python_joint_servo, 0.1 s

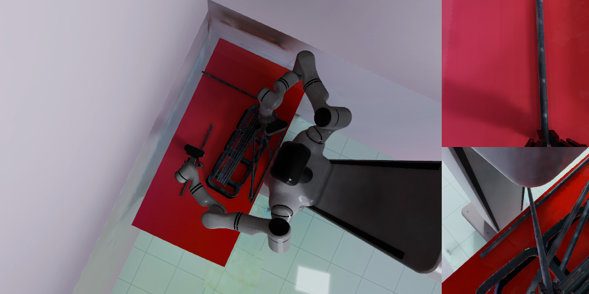R joints 38 79 -115 -119 -94 -98 112, 165 -153 111, -21 20 -96, 68 73 0, 12. L joints -62 -98 116 42 112 78 -116, 415 144 19, 1 -16 -99, -100 -2 -1, 12. Camera 302 68 1326, 2 -4 -100, -91 -42 0
right.servo_j([0.667, 1.378, -2.015, -2.069, -1.643, -1.706, 1.948])
right.gripper.move(0.012)
left.servo_j([-1.086, -1.719, 2.024, 0.726, 1.947, 1.353, -2.024])
left.gripper.move(0.012)

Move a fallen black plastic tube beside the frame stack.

right.gripper.move(0.000)
left.servo_j([-1.077, -1.719, 2.026, 0.736, 1.949, 1.349, -2.036])
left.gripper.move(0.026)
